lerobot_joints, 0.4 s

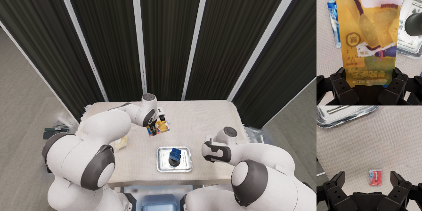R joints 10 -17 -39 -170 -23 156 -124, 300 -367 103, 2 2 -100, 95 -31 2, 85. L joints -41 -3 17 -138 -1 134 0, 432 46 199, -3 -1 -100, -94 -35 4, 75. Camera -84 -8 1099, 63 1 -78, 1 -100 0
{"right_j1.pos": 10.2, "right_j2.pos": -17.1, "right_j3.pos": -39.4, "right_j4.pos": -170.2, "right_j5.pos": -22.8, "right_j6.pos": 155.6, "right_j7.pos": -123.9, "right_grip.pos": 99, "left_j1.pos": -41.1, "left_j2.pos": -3.1, "left_j3.pos": 16.5, "left_j4.pos": -138.1, "left_j5.pos": -0.7, "left_j6.pos": 133.8, "left_j7.pos": 0.2, "left_grip.pos": 89}

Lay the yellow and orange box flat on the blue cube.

{"right_j1.pos": 18.2, "right_j2.pos": -2.5, "right_j3.pos": -48.7, "right_j4.pos": -165.4, "right_j5.pos": -6.7, "right_j6.pos": 163.7, "right_j7.pos": -142.1, "right_grip.pos": 100, "left_j1.pos": -43.2, "left_j2.pos": -10.7, "left_j3.pos": 10.8, "left_j4.pos": -145.3, "left_j5.pos": 2.7, "left_j6.pos": 134.6, "left_j7.pos": -15.9, "left_grip.pos": 41}
